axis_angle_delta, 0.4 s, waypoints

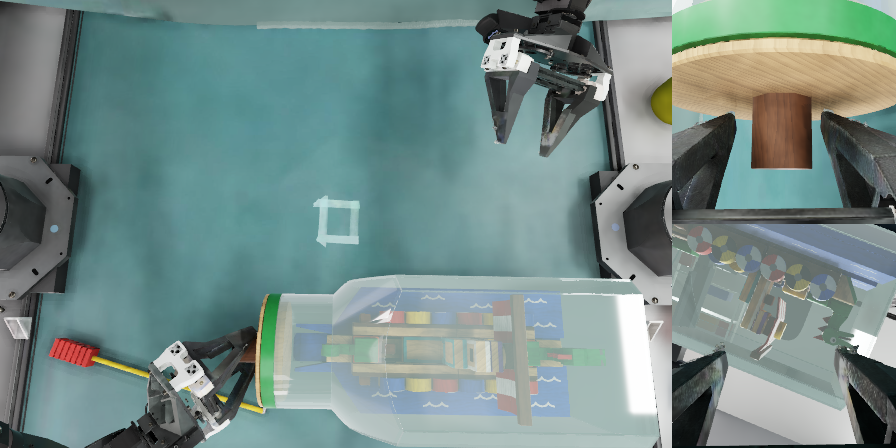R 90 -225 157, -89 23 -40, -7 -92 -38, 60. L -160 104 99, 61 -71 -35, -51 -1 -86, 46. Camera -126 4 667, 21 -1 -98, 1 -100 1

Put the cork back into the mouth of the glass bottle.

right gripper: 6.0
left position: -3.8 4.3 2.1; rotation: 0.24 -0.19 -0.95 0.7; gripper: 4.6
